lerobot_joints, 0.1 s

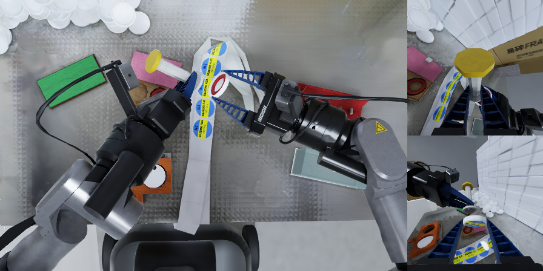R joints -23 -47 25 -79 39 -49 -10, 447 -94 176, 40 91 -12, 91 -41 -6, 52. L joints -21 18 -33 -120 7 56 8, 458 -27 190, 76 -46 -46, 12 -59 80, 20. Camera 315 -28 839, 6 -4 -100, -1 -100 4
{"right_j1.pos": -22.8, "right_j2.pos": -46.7, "right_j3.pos": 25.4, "right_j4.pos": -78.5, "right_j5.pos": 38.9, "right_j6.pos": -48.9, "right_j7.pos": -9.7, "right_grip.pos": 52, "left_j1.pos": -21.0, "left_j2.pos": 18.3, "left_j3.pos": -32.5, "left_j4.pos": -119.6, "left_j5.pos": 6.8, "left_j6.pos": 56.5, "left_j7.pos": 8.4, "left_grip.pos": 20}

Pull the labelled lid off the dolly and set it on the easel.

{"right_j1.pos": -13.1, "right_j2.pos": -59.0, "right_j3.pos": 25.6, "right_j4.pos": -97.2, "right_j5.pos": 38.3, "right_j6.pos": -25.8, "right_j7.pos": 8.4, "right_grip.pos": 12, "left_j1.pos": -16.6, "left_j2.pos": 20.5, "left_j3.pos": -42.1, "left_j4.pos": -116.8, "left_j5.pos": -10.7, "left_j6.pos": 49.0, "left_j7.pos": 12.9, "left_grip.pos": 0}
